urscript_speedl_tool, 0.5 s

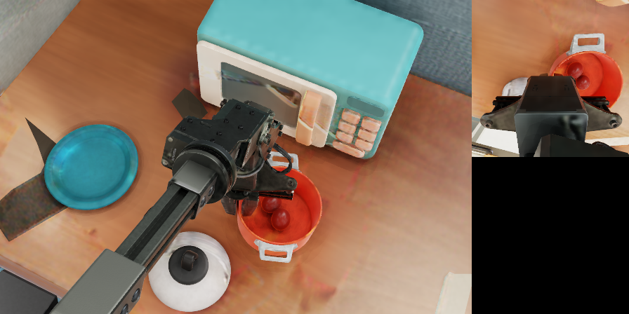R 4 699 266, -1 100 -2, 99 0 -13, 6. Camera 768, 0 91 41, 100 0 0

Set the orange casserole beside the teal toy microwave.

speedl(in_tool([-0.036, 0.190, 0.042, 0.00, 0.03, -0.09]), a=5)
rq_move(255)
